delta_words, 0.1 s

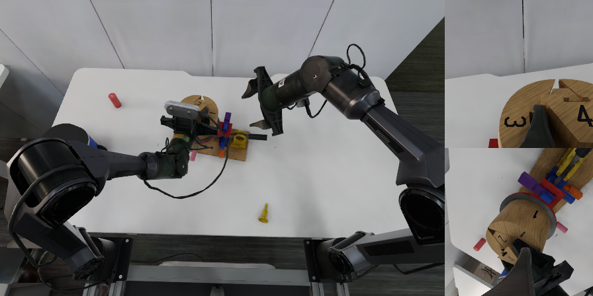R 86 486 353, -46 85 26, 28 41 -87, 71. L -69 562 404, 19 28 94, 98 1 -20, 54. Camera 765, 2 90 44, 100 -2 0

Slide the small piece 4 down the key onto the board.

R tipaway 0 L right 1 up 3 near 1 tipaway 1 close 41
